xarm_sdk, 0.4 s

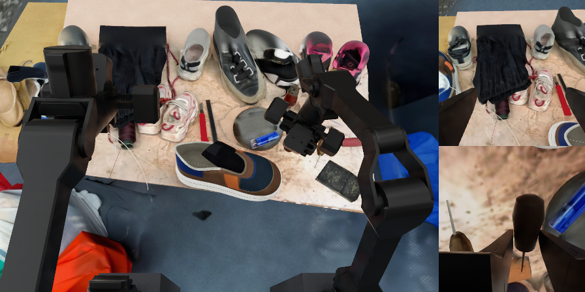R 387 -164 56, 6 8 -100, 51 85 10, 22. L 355 228 289, 77 0 -64, -2 -100 -2, 85. Camera -11 42 803, 45 -2 -89, 0 -100 2
right.set_servo_cartesian([387.1, -164.1, 55.8, 174.3, 0.7, 149.0])
right.set_gripper_position(216)
left.set_servo_cartesian([355.4, 227.7, 288.9, -178.5, -50.0, -2.0])
left.set_gripper_position(844)

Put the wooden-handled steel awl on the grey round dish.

right.set_servo_cartesian([443.7, -38.8, 54.9, 166.6, 9.4, 162.3])
right.set_gripper_position(153)
left.set_servo_cartesian([355.4, 227.7, 288.7, -178.5, -49.9, -2.0])
